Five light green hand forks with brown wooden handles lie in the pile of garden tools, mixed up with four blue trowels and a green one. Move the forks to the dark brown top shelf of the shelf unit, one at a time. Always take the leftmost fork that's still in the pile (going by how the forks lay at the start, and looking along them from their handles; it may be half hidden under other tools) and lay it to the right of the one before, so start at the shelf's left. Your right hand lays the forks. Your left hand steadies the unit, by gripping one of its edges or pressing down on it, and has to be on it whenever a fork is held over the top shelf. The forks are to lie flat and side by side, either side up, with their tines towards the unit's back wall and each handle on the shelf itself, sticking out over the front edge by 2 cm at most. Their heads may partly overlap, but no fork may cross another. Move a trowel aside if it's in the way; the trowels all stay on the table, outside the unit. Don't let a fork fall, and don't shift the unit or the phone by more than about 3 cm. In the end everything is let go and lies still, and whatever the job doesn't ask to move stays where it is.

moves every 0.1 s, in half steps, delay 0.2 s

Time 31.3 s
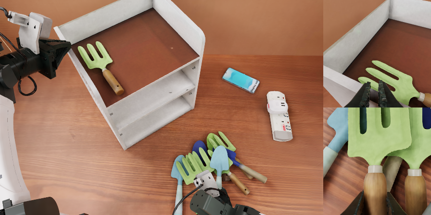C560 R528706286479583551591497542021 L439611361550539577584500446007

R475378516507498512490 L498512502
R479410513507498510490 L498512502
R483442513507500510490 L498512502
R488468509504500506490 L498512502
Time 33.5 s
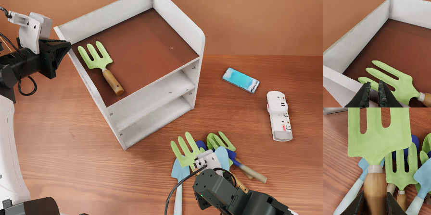C560 R521673294469577555591507542021 L439611361550539577584500446007

R443392525492486527490 L498512502
R444392527492486529490 L498512502
R442390528492486531490 L498512502
R440394534492486531490 L498512502
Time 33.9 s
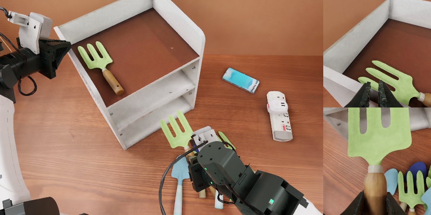C560 R514652301457572555588519544021 L439611361550539577584500446007

R434398538494484530490 L498512502
R427414552492484529490 L498512502
R421426561492484527490 L498512502
R416448577491486517490 L498512502
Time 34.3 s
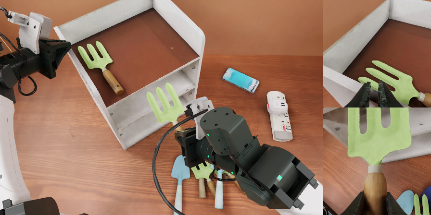C560 R506632309445564554583532546021 L439611361550539577584500446007

R413464585491488511490 L498512502
R414484595492492504490 L498512502
R416498599494492504490 L498512502
R418504603494492502490 L498512502
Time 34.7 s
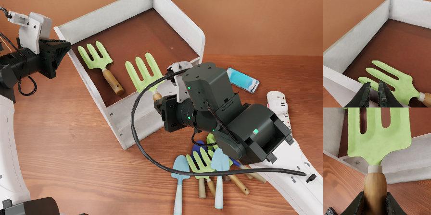C560 R494621324439560552579539548021 L439611361550539577584500446007

R420508605494492502490 L498512502
R424518597494492502490 L498512502
R431532586494492502490 L498512502
R449546557492492500490 L498512502
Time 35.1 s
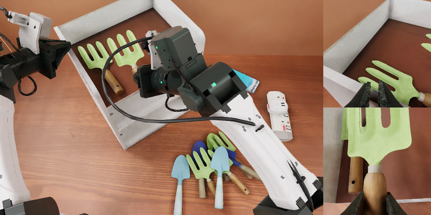C560 R481619343439560551579540547021 L439611361550539577584500446007

R464552536492490500490 L498512502
R479538515492492500490 L498512502
R486522505494492502490 L498512502
R488514503496492502490 L498512502
